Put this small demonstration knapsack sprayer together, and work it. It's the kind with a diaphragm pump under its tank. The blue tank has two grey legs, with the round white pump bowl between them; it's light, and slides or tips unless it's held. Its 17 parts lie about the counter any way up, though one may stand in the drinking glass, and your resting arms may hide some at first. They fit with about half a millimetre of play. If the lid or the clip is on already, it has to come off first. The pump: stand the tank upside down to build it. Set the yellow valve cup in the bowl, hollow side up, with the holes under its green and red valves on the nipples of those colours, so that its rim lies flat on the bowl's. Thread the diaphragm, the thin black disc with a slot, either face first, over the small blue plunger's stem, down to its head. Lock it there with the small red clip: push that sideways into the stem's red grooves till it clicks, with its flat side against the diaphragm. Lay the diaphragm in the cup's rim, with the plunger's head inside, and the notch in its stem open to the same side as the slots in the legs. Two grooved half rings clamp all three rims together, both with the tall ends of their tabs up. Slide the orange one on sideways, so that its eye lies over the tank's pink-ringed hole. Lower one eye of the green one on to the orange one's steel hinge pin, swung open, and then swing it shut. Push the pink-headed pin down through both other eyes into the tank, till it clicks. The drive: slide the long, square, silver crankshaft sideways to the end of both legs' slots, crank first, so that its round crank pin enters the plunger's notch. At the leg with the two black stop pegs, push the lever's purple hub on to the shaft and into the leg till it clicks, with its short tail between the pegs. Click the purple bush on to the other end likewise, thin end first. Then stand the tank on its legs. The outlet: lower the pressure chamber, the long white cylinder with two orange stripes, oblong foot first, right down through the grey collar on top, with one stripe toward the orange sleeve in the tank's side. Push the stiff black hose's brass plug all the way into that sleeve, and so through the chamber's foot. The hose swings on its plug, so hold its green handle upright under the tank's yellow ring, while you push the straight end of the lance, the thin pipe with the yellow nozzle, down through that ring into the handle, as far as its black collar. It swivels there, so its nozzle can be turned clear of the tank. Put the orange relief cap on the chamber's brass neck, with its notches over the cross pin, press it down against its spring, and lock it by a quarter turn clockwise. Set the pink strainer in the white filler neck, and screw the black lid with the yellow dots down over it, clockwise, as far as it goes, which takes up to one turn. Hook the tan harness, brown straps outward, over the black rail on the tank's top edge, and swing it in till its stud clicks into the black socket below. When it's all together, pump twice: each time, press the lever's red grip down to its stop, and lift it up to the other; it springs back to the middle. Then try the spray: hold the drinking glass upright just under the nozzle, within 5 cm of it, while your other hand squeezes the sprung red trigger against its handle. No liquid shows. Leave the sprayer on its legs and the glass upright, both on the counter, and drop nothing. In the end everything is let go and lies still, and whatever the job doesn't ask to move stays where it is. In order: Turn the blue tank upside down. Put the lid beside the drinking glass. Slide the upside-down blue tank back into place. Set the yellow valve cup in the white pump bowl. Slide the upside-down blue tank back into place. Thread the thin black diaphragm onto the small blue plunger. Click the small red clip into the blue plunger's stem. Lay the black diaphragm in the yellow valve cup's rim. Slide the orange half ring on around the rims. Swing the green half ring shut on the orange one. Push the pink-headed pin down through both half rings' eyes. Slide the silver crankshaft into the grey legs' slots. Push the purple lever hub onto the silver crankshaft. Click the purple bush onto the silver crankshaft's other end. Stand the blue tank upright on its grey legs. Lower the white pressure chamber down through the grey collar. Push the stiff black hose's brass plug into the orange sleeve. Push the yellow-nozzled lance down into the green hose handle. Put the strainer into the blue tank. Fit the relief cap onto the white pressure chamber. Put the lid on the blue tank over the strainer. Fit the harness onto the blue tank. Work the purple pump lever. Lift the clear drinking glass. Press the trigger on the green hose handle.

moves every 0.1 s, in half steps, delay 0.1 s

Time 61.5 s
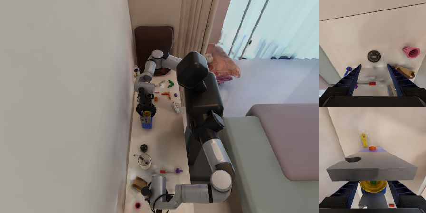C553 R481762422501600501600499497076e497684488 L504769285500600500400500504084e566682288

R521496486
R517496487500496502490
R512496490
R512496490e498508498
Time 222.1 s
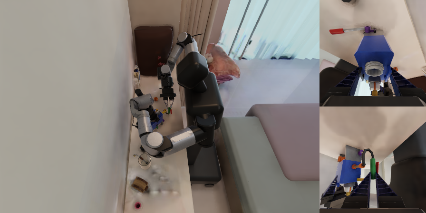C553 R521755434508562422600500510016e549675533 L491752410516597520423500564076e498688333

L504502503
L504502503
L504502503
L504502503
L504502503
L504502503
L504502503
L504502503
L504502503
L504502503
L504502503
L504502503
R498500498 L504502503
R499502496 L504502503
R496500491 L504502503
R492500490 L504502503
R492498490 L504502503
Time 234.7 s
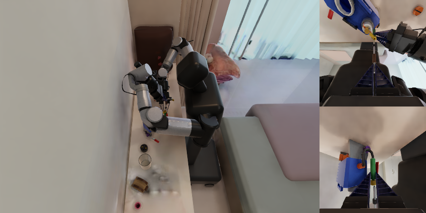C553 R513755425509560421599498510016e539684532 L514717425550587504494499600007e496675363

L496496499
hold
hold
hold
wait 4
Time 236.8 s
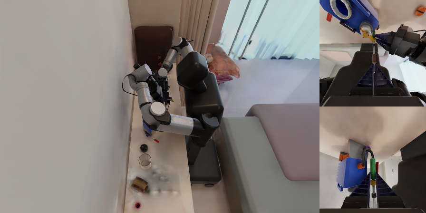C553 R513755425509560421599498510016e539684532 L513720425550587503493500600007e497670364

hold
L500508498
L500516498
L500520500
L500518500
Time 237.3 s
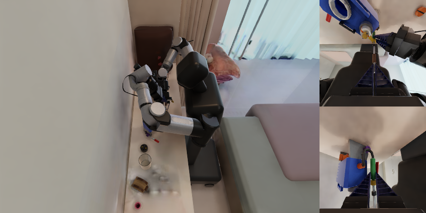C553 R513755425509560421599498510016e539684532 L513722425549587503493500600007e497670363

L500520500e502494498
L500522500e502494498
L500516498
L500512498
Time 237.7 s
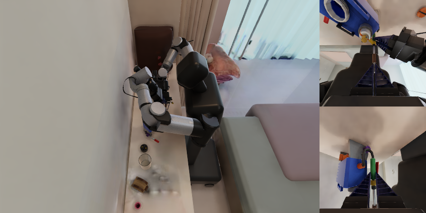C553 R513755425509560421599498510016e539684532 L513726425549587503493500600007e497670363

L500508500
L500506500
L500506500
L500506500
L500506500
L500506500
L500506500
L500506500
L500506500
L500506500
L500506500
L500506500
L500506500
R498500500500500500514 L500504500500500500514
R500500500500500500510 L500502500500500500514
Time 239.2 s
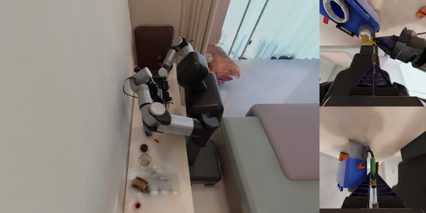C553 R513755425509560421599498510017e540683532 L513726425549587504493500600008e497670363

R495478526500500500508 L500502498498500500511
R491456549498502498500
R455426534487522491500 L494476501
R427404506475538483500 L488448500
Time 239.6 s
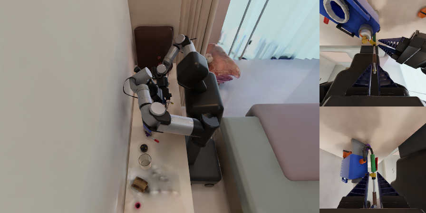C553 R510746430506556417600494504025e544679532 L513725425550587502493501600019e497669361

R431408499472528485506 L481458470499492504500
R445422498472514486506 L480484437496486509500
R476448497475486493505 L476514402491480513507
R502472498477464502500 L475534387489478514507
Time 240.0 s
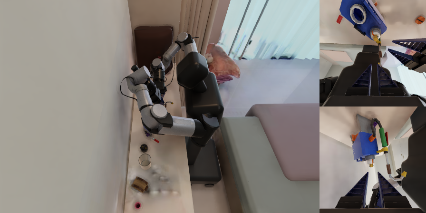C553 R500729430505537407599483498031e543681532 L508720414544590505483503599022e499665351

R518492499476446508500e432614485 L472542379487476514509
R528504501477434512500e417632466 L476542381487478514505
R528506503475432514505 L476542381487476514507
R530506502477430516505 L476542381487476514505
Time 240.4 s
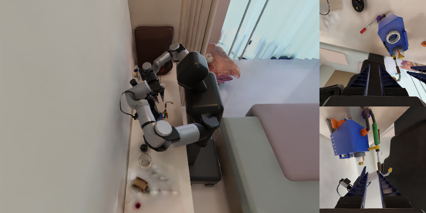C553 R507729430545523414589494545034e529699526 L502728389532595504465508593031e506665329

R516504501488460510500 L474540381489476514507
R498500500498490502500 L474540381489476514505
R498502502 L476540381489476514507
L476540381489476512505
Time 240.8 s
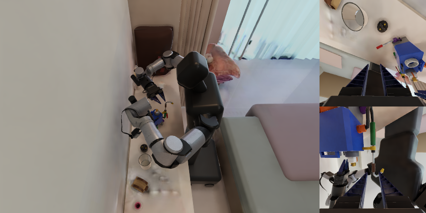C553 R509730430559521422580500560036e520706519 L495736364521598501448510585040e517666312

L476540383488476512506
L476540383487474514500
L476540383489476514507
L476540381489476514505
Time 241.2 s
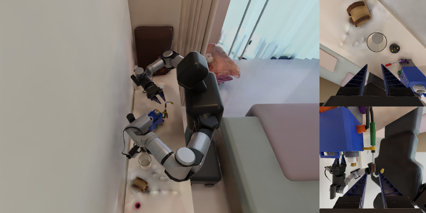C553 R509730430559521422580500560036e520706519 L489743340510599495433511574047e529668301

L476540381489474514507
L474540381489474514505
L474540381489474514507
L474540379489474514505
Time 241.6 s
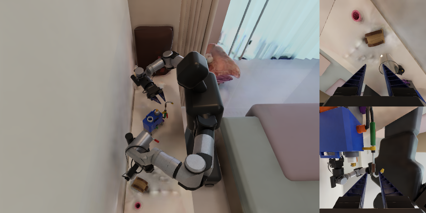C553 R509730430559521422580500560036e520706519 L483751315500599488420507560055e538669295

L474540379489474512507
L474540379489472512505
L475540377489472514506
L475538375487474514500
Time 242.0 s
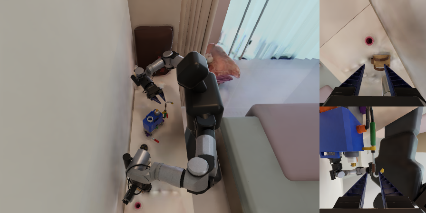C553 R509730430559521422580500560036e520706519 L477759291492598480410502543063e542671293

L488524424492484509500
L498510477e503512496
Le503510496
hold
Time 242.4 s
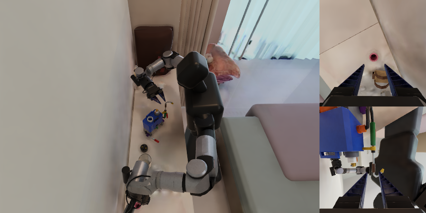C553 R509730430559521422580500560036e520706519 L475762282490597476407499537065e543672293

hold
hold
hold
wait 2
R510504492500500500490 L499520494500500498485
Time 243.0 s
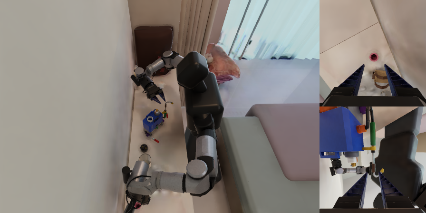C553 R509730430559521422580500560036e520707519 L475762282490597476407500537065e542673293

R517508485500498500490 L498540487500500500485
R523510476500498500494 L499550484500500500491
R524508470 L499548484
R518504479 L498530487
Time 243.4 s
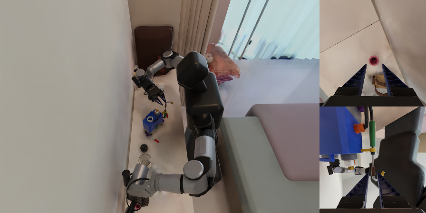C553 R513731425559521422580500561027e520707519 L474771280490597477407499538051e541675293

R511502488 L500516490
R503502494 L499506496
hold
R500500498500502500474 L500500498500500500460
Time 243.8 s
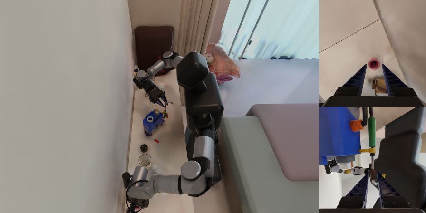C553 R514732424560521422579500561027e520708519 L474773279490597476407500538051e539677293

R500500498500502500473 L500500498500500500460
R500500500500500500486 L500500498500500500463
R500500500500500498489 L500500498500500500466
R500500500500500500489 L500500498500500500466
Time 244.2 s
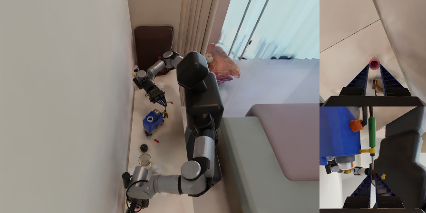C553 R514732424559521422580499560012e520708519 L474773279490597476407500538036e540677293

R500500500500500500489 L500500498500498500466
hold
hold
hold
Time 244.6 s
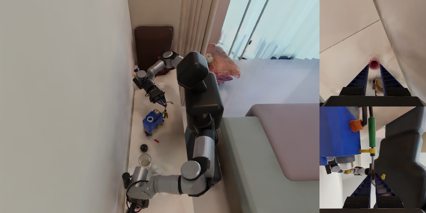C553 R514732424559521422580499560012e523707520 L474773279490597476407500537036e539677293

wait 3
R500502500500514500490
R500502500500530500490
R500502500500540500490
R500502498500544500490
R500502498500546500490
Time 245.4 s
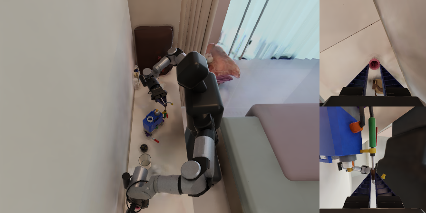C553 R514732423537521409593500538012e534702528 L474773279490597476407500537036e539677293

R500502500500548500490e594462539
R500502500500546498490e590462530
R500502500500544498490
R502502500502526498490
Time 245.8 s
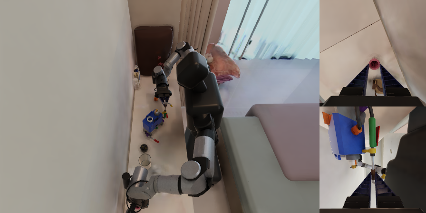C553 R513732423505520402600500505012e549695534 L474773279490597476407500537036e539677293

R506502499502506498490
Re506508501
Re506510501
hold
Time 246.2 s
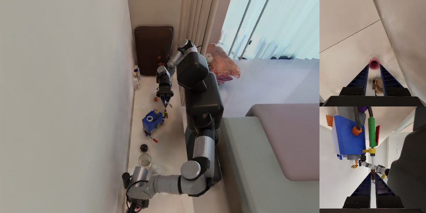C553 R513732423502521402600500502012e553692535 L474773279490597476407500537036e540676293

hold
hold
R500502500500500500517 L500464500
R500502500500500500517 L500430500
R499496528500500500514 L490444500
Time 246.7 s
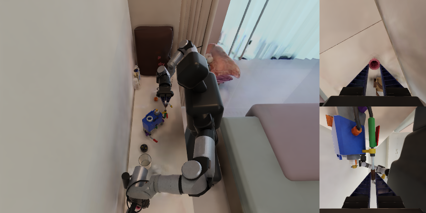C553 R513732423502521402600500502026e554691535 L475766278492597476407501536036e540675293

R497490557e532466504 L491482504
R500508584524516503506e565406498
R506526597546530507506
R508546607566532505508e656440481
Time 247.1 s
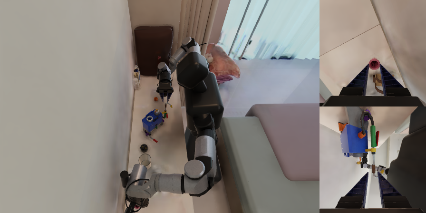C553 R513731434497526403600501497033e562685535 L475764279491597476407500537036e541674293

R499564630583534504506e656438471
R478584646600534499509e610418470
R460598653609534495506e554406474
R446598642606526490509e483408484
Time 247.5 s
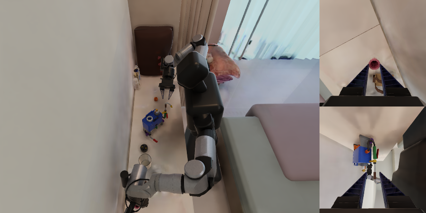C553 R512743450486563424599502484043e572678534 L474764279491597476407500537036e541674293

R438584619594516488506e422430493
R436574588578508485509e372460498
R437570571569504483507
R441566562563502482510
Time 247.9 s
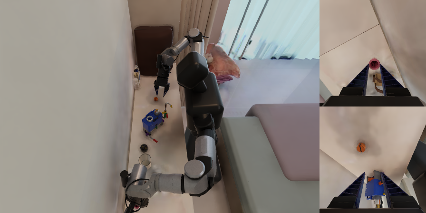C553 R500760471491596474597502476054e556668531 L474764279491597476407500537036e541674293

R446566561561504479507
R467538532535502488500
R489510506509500498500
hold
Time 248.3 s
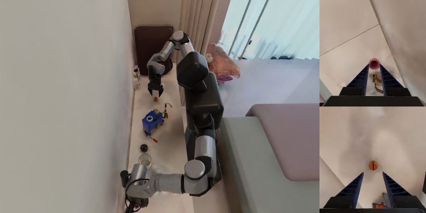C553 R494768479500600500597500475060e535670527 L474764279491597476407500537036e541674293

hold
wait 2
R500522500500500500484
R502544498500498500484
R507554497498498498491
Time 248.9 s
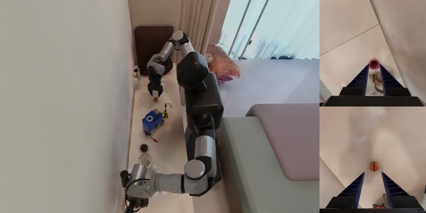C553 R493772479499600501597501476046e533671527 L474764279491597476407500537036e541674293

R504550499
R502532500
R502518498
R500508498
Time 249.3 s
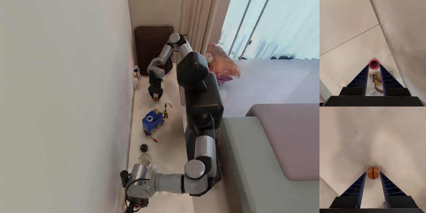C553 R494779479500600500597500476045e531673526 L474764279491597476407500537036e541674293

hold
R500500498500500500460
R500500498500500500460
R500500498500500500469
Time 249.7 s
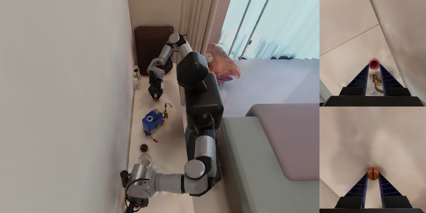C553 R494780479500600500597500476030e530673526 L474764279491597476407500537036e541674293

R500500498500500500472
R500500498500500500471
R500500498500498500471
hold
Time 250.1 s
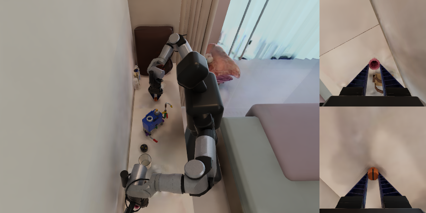C553 R494780479500600500597500475030e530673526 L474764279491597476407500537036e541674293

hold
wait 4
R501470496
R501438494
R497420465497484504490
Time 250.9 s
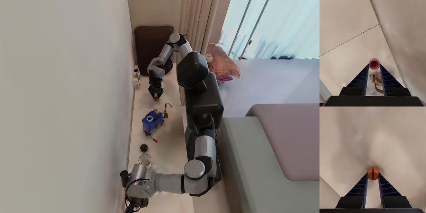C553 R494774478501600500597499476030e531671525 L474764279491597476407500537036e541674293

R500420437495468505490
R502420415493460505490
R503418409493456503490
R502418407493456505490
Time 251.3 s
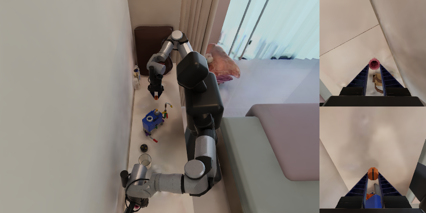C553 R496757463500600496600500503030e528666522 L474764279491597476407500537036e541674293

R500418406493458505490
R500420404495456507490
R498420404497456507490
R502420405500456508490
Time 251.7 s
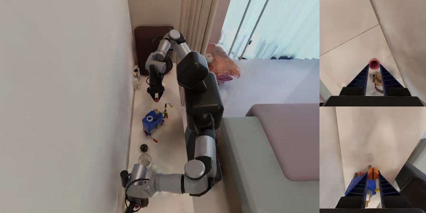C553 R497741443499600492594504535030e519661511 L474764279491597476407500537036e541674293

R500422406502456509490
R500426402509446504490
R501430398516438501490
R499482429510460500490e472472403
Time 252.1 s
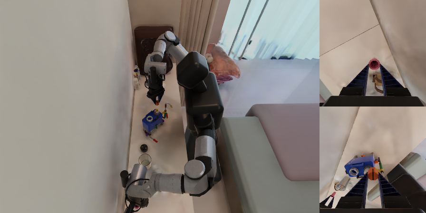C553 R498727424498600500572502569030e510655495 L474764279491597476407500537036e541674293

R499532465504484499490e488492455
R499534496
R500512498
hold
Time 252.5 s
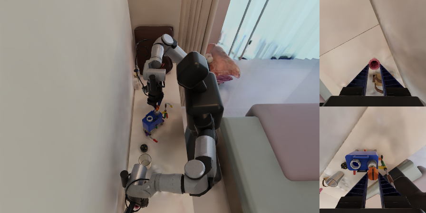C553 R498731420499600502567500574030e506653484 L474764279491597476407500537036e541674293

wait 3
R496504497500502500490
R497508495500504498490
R499508496
hold
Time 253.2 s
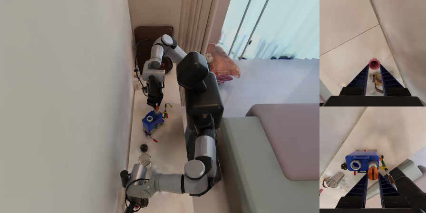C553 R497732419500600502568499574030e506653484 L474764279491597476407500537036e541674293

hold
hold
R500504500
R500508500
R500512500
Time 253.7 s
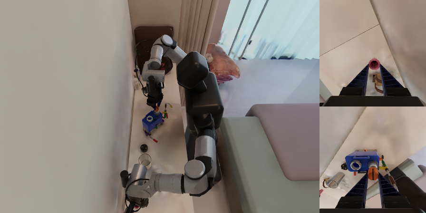C553 R497733419500600502568499573030e506653484 L474764279491597476407500537036e541674293

R502514500
R502516502
R500516500
R500510500
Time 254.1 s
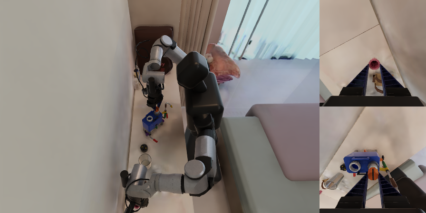C553 R497736419500600501568499573030e505654483 L474764279491597476407500537036e541674293

R500504502
hold
hold
R500502502500526500490
R500502502502552500490
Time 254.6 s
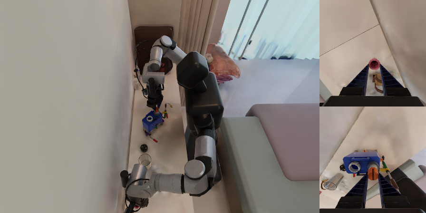C553 R497736419500600501574499567030e505654484 L474764279491597476407500537036e541674293

R500500502502560502490
R500500500500560502490
R502500502500560500490
R502500502502560500490
